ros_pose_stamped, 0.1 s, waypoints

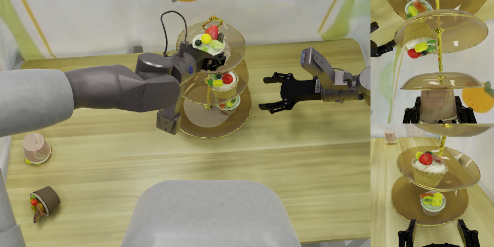R 569 -223 108, 29 85 -44, 95 -29 8, 70. L 580 -70 265, 71 -43 -56, 50 86 -2, 55. Camera -79 27 1047, 52 -4 -85, -7 -100 0
right_pose: {position: {x: 0.5689, y: -0.2235, z: 0.1082}, orientation: {x: -0.669, y: -0.524, z: -0.443, w: 0.288}}
right_gripper: {position: 0.0697}
left_pose: {position: {x: 0.5798, y: -0.0703, z: 0.2654}, orientation: {x: 0.225, y: 0.854, z: -0.133, w: 0.450}}
left_gripper: {position: 0.0545}

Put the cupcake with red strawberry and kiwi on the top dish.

right_pose: {position: {x: 0.5689, y: -0.2237, z: 0.1078}, orientation: {x: -0.669, y: -0.523, z: -0.443, w: 0.287}}
right_gripper: {position: 0.0702}
left_pose: {position: {x: 0.5799, y: -0.0701, z: 0.2663}, orientation: {x: 0.225, y: 0.853, z: -0.133, w: 0.451}}
left_gripper: {position: 0.0699}
